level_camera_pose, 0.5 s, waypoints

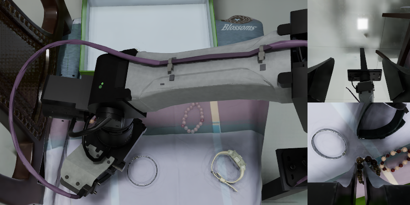R -55 662 172, -11 97 -23, -86 2 50, 10. L -500 398 366, -1 89 45, 100 -2 5, 87. Camera 698, 0 93 36, 100 0 0
R486666293489597477414502550010 L375600341499589545600498505087

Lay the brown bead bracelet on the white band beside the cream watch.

R486663293488597478414501550003 L375599341
